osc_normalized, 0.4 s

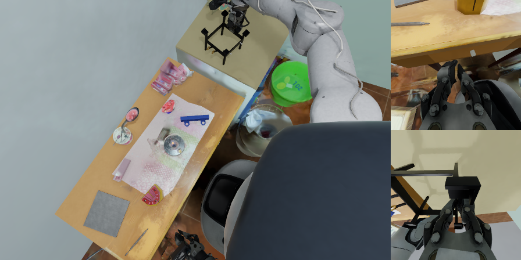R 358 -680 174, 2 -1 -100, -32 -95 0, 4. L 197 206 67, 85 -24 -47, -28 -96 0, 0. Camera 228 -7 972, 10 -22 -97, -90 -43 0

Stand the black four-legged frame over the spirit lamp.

[0.133, 0.295, 0.259, -0.009, -0.007, 0.309, 1.00, -0.001, -0.002, -0.001, 0.000, 0.000, 0.000, 1.00]
